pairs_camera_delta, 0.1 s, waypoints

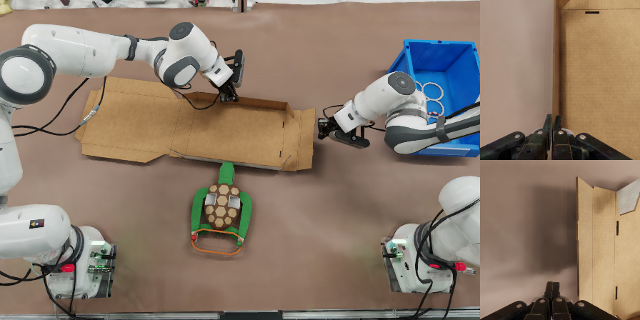R 283 -87 1087, -34 30 89, -93 -25 -27, 1. L -19 -225 1145, 38 38 84, -12 92 -36, 3. Camera 1036, 0 -36 -93

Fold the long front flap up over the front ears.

R: position x=-8 y=+15 z=+2 rotation rx=+0.4 ry=+0.7 rz=-0.5 grip=-1 | L: position x=-1 y=-2 z=+1 rotation rx=+0.2 ry=+0.1 rz=+0.2 grip=-3
